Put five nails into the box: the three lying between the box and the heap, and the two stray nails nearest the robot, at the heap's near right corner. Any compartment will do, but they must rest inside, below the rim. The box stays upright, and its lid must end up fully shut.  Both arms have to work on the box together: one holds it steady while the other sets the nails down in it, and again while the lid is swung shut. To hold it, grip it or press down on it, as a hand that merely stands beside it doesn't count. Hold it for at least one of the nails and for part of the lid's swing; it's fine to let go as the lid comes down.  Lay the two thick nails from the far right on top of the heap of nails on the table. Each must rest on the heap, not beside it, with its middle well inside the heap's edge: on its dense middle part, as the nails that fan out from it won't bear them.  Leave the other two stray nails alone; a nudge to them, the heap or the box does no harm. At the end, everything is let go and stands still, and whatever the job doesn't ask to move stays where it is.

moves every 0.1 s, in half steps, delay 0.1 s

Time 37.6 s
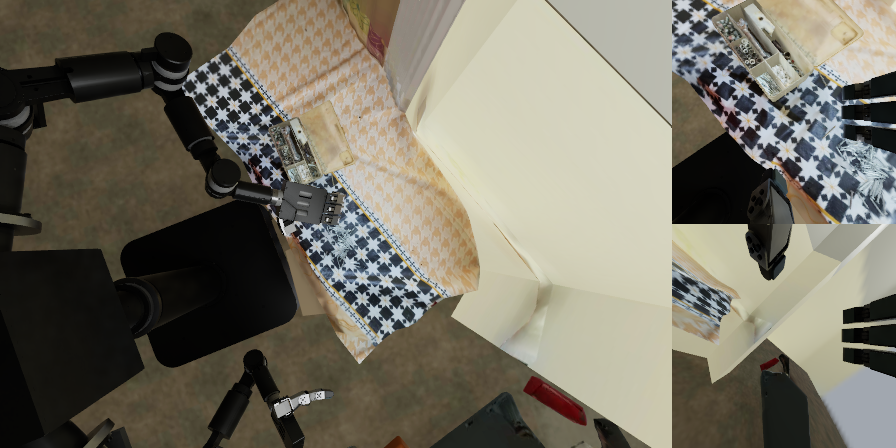C587 R498750132586539534462503593114e416747103 L472780269461591515584529545114e400706346

L493514522500522500500
L492514521499522498500
L490516522497522500500
L492514521500522500500
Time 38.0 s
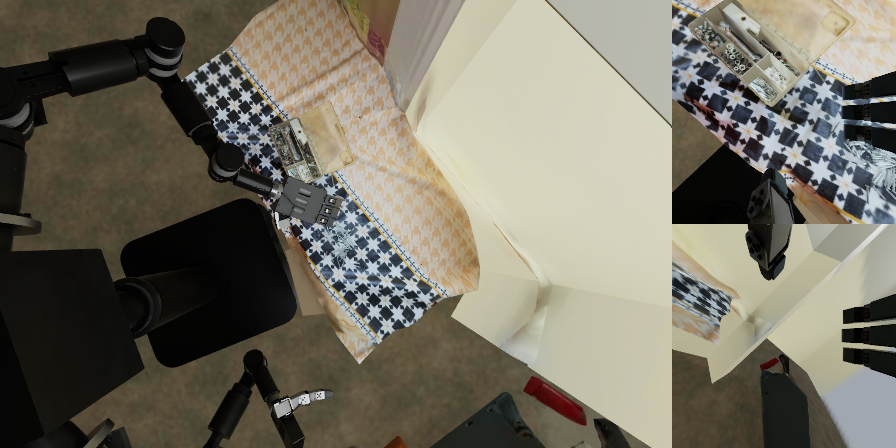C587 R498750132586539534462503593114e416747103 L470783273464591520590529532114e398704352

L494518511500512500500
L493524501
L490526498
L493518498
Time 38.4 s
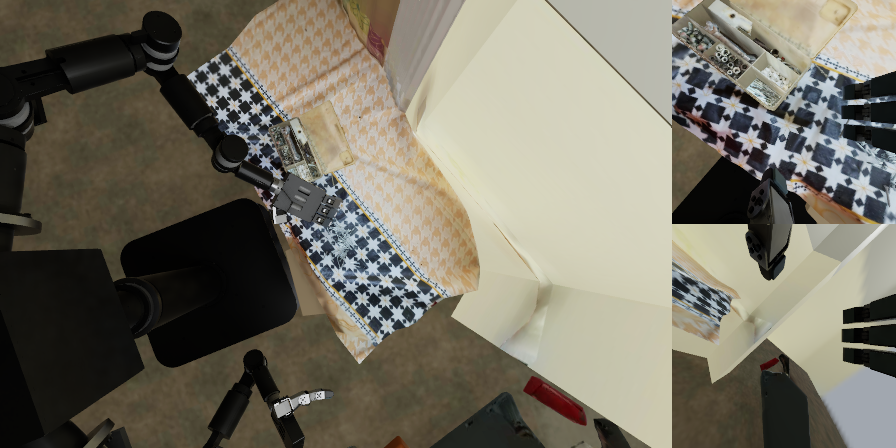C587 R498750132586539534462503593114e416747103 L468787275466591523592529525114e396703354

L497508500
hold
L493502492500492500500
L487500485500484500500
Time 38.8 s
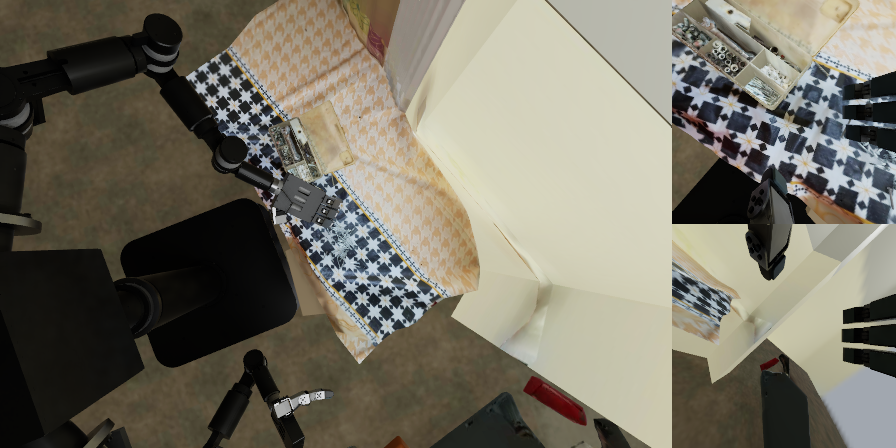C587 R498750132586539534462503593114e416747103 L468788275466591522592528526114e395705354

L484502482501482502500
L484502482501482502500
L484502479500482500500
L484502479500482500500
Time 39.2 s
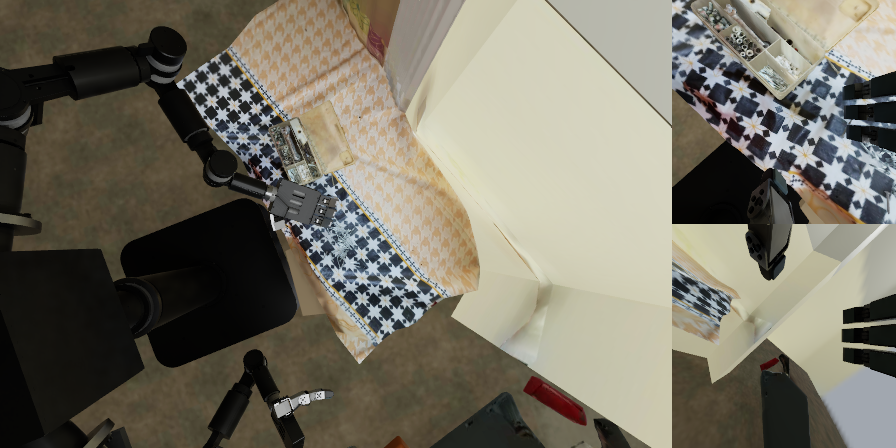C587 R498750132586539534462503593114e416747103 L466788271463591518588528539114e394711349

L486502481498482501500
L487502479498482501500
L487502479500482500500
L486502478500482500500
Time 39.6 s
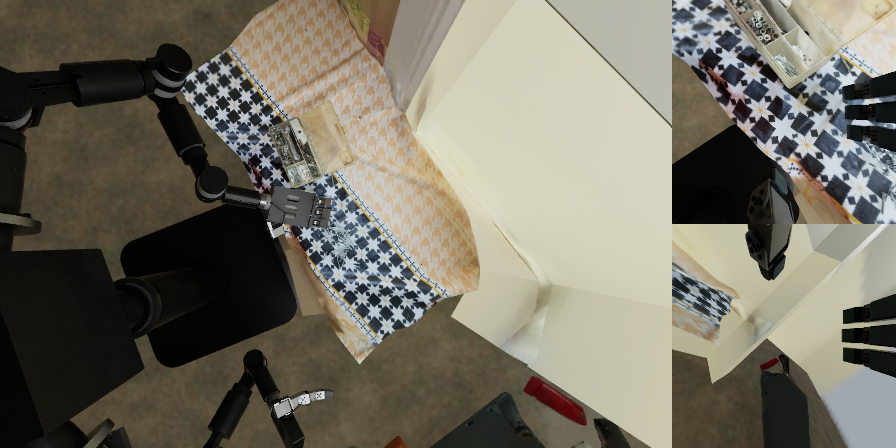C587 R498750132586539534462503593114e416747103 L463788267461591512582528551114e394716342

L487502479500482500500
L489500478500484500500
L489500475498480501500
L488502474498476501500
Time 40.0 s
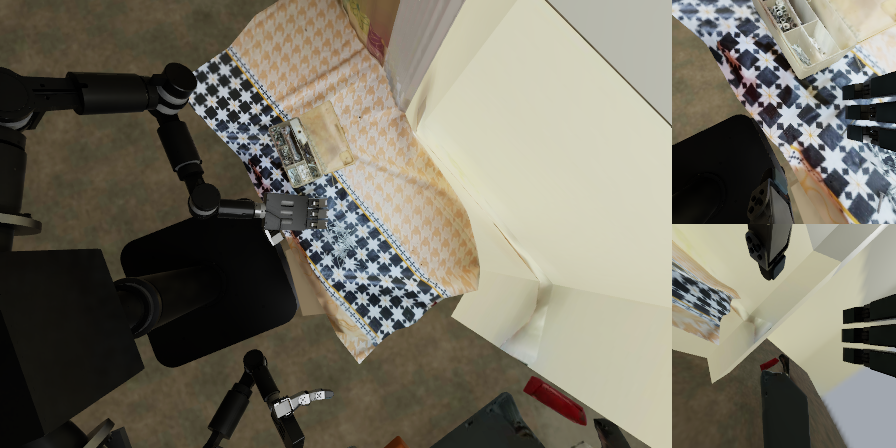C587 R498750132586539534462503593114e416747103 L461788263459591507574528561114e393721334

L488502474500478500500
L491500484500488500500
L491500484500486500500
L492502475500478500500
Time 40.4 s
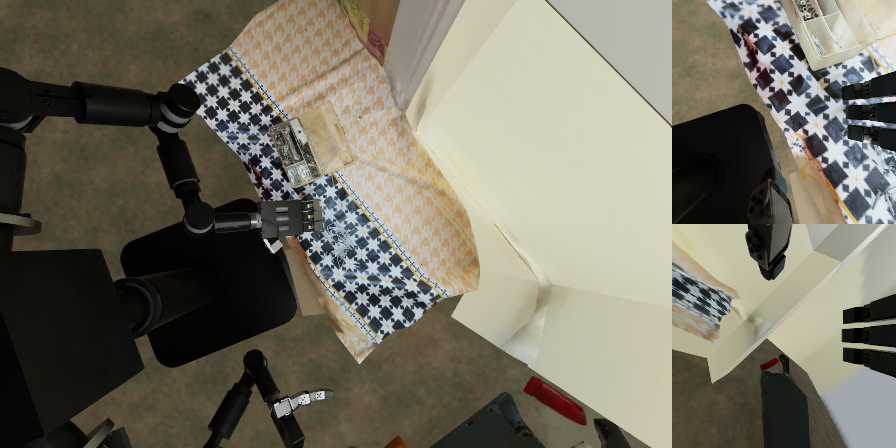C587 R498750132586539534462503593114e416747103 L459788258459591500565529571114e393725323

L490502474501478502500
L490500474498476501500
L491500471498474501500
L492502475501478502500
